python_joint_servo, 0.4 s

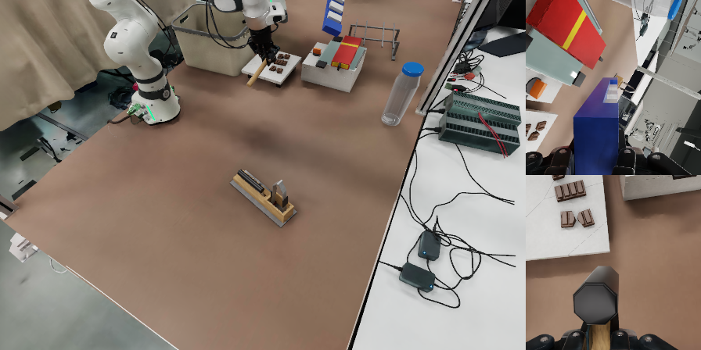R joints 18 -15 13 -149 24 141 -71, 370 -262 216, 2 26 -97, 100 -10 -1, 19. L joints -20 -8 6 -146 -99 124 21, 467 226 304, 25 -91 -32, 49 -17 86, 33. Camera 862 -1147 851, -31 50 -81, 88 48 -3
right.servo_j([0.314, -0.269, 0.226, -2.604, 0.427, 2.453, -1.240])
right.gripper.move(0.019)
left.servo_j([-0.355, -0.138, 0.102, -2.553, -1.725, 2.164, 0.365])
left.gripper.move(0.033)

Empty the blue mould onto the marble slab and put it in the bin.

right.servo_j([0.315, -0.268, 0.231, -2.602, 0.423, 2.450, -1.230])
right.gripper.move(0.000)
left.servo_j([-0.398, -0.070, 0.064, -2.641, -1.950, 2.040, 0.730])
left.gripper.move(0.000)
